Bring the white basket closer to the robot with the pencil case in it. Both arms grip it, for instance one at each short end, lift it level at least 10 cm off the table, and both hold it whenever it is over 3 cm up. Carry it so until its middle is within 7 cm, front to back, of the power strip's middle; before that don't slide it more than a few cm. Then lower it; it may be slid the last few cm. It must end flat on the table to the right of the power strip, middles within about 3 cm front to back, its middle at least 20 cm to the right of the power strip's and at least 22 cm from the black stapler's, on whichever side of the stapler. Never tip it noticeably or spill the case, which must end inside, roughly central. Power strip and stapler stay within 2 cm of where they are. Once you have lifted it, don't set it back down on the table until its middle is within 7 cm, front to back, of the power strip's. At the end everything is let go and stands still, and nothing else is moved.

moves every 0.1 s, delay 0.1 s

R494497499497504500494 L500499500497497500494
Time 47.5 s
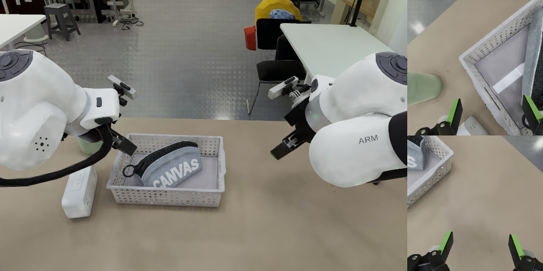C539 R553616383481585548576482562082e603508260 L447619384519586548585510448083e399509261

R488495498494508500494 L500497500494495501494
R478491497491512499484 L500493500491492502485
R474490497489515500489 L500492500489489502489
R471492497488515499480 L499493500488488502481
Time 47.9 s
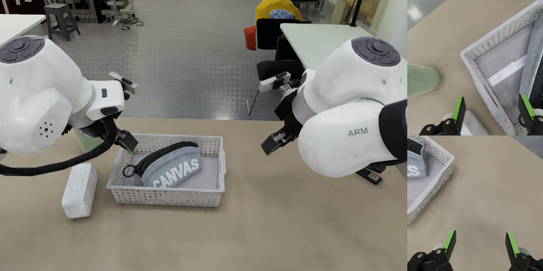C539 R547614381487590542585488552070e600508260 L447618383514591540589506456070e400509261

R471494498488515499489 L500493501489489502490
R471497498488516499479 L500494502489489502480
R471498498488515500487 L500494501488489502489
R471500498488515500487 L499495503488489502488
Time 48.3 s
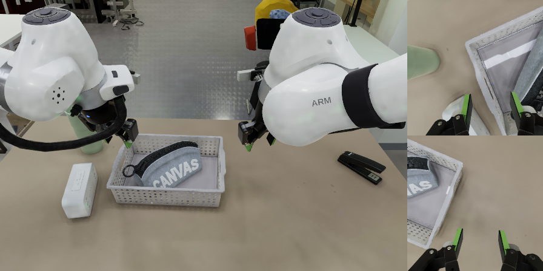C539 R533612379496597525595497530048e595509269 L447615383505597524596501473046e402509265

R473501498489514500494 L499497505489489501500
R482501498493508499500 L500500504493494500500
R487501499495507499500 L500502502494495501500
R487503498495509500500 L500503500494494501500
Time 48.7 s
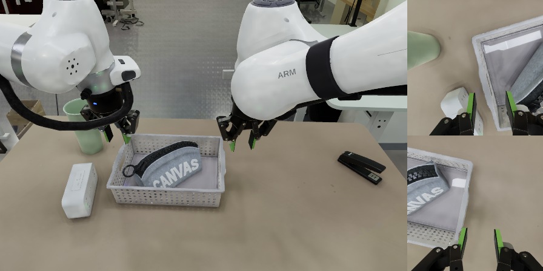C539 R525613378499599514599499516041e592510278 L446615385502599513599500484043e404510271

R483504498494508500500 L500502502494495501500
R487503500495506500500 L501501502495496500500
R494500500497503500500 L501501500497497500500
R495501499498503500500 L501500500498498500500
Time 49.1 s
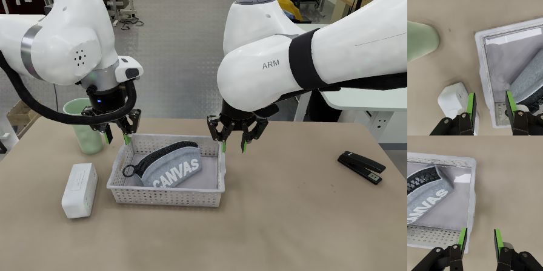C539 R520615377500600506600500506041e590511283 L446616385501600505600500491043e405510275

R494503498497504500500 L500501500498498501500
R493504499497504500500 L500501500497497501500
R493503500497504500500 L500501501497497500500
R494503499497504500500 L500501501497498500500
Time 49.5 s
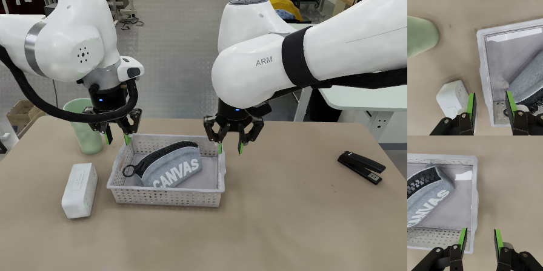C539 R518616377500600503600500500041e590512286 L446616385500600502600500495043e405511277

R494503499497503500500 L501501501498498500500
R497501500 L501500500
hold
hold
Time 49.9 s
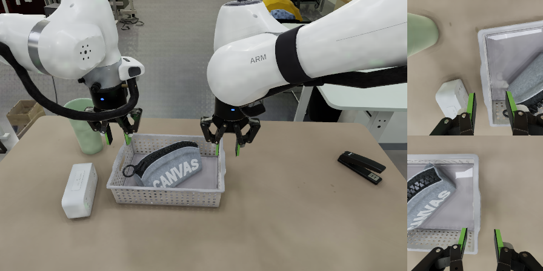C539 R517617377500600500600500497041e589513289 L446617385500600500600500497043e405511278

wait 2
R496509501500499500500 L496509500
R492519503 L492519500500499500500
R493528504 L493527501
R498525503 L498525502
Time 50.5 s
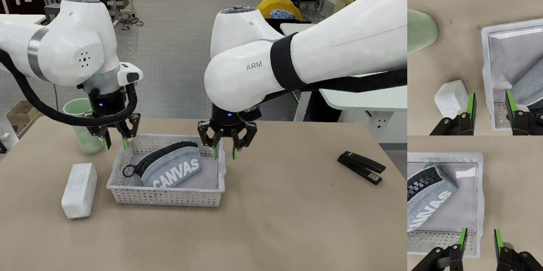C539 R515622377500600499600500498041e588514291 L444621384500600499600500498043e406511279

R501518501 L501519502
R501514501 L501515502
R500513502 L500513502
R500512502 L500511501
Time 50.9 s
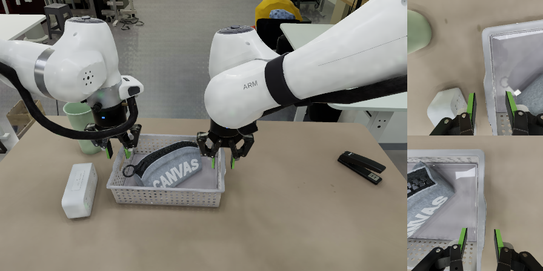C539 R514629377500600499600500498041e587516295 L444629384500600499600500498043e406512282

R500509501 L500509501
R500508501 L500508501
R500505502 L500505502
R500506502 L500505502
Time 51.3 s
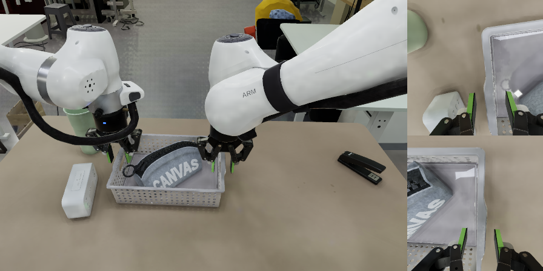C539 R514633377500600499600500498041e587517296 L444633384500600499600500498043e407512284

R500507501 L500506502
R500507501 L500507501
R500504502501499500460 L500505501500500500460
R500501502501499500460 L500502502500500500460
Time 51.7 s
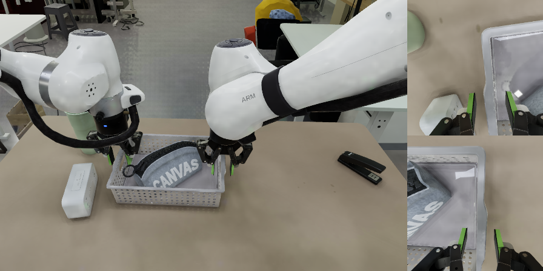C539 R514635377500600499600500498040e586517297 L444635384500600499600500498041e407513285

R500501501500500500461 L500501502500500500461
R501501501500500500469 L500501501500500500471
R501501501500500500478 L500501501500500500480
R499501500500500500484 L501501501500500500485
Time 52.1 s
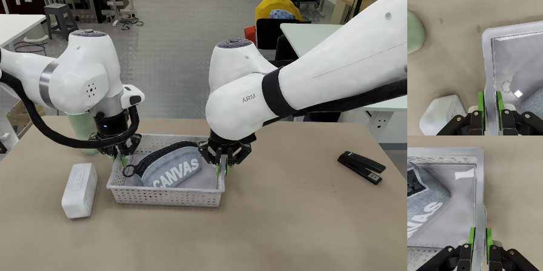C539 R515635377500600500600500498016e586517297 L444635384500600499600500498016e407513285

R499501500500500500484 L501500501500500500485
R500484500500500500484 L500484501500500500485
R500468500 L500468501
R500447499 L500447499
R500441497 L500441497
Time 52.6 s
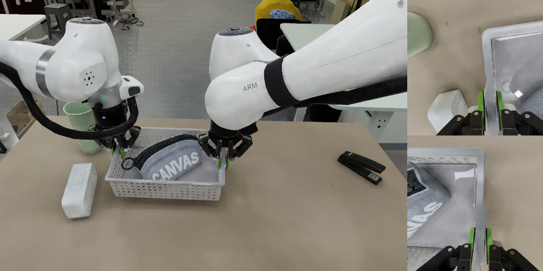C539 R515626378500600500600500498016e587516294 L444626385500600500600500498016e406512282

R500444497 L500444498
R500449498 L501449499
R501472499 L501472499
R500492498 L501492499
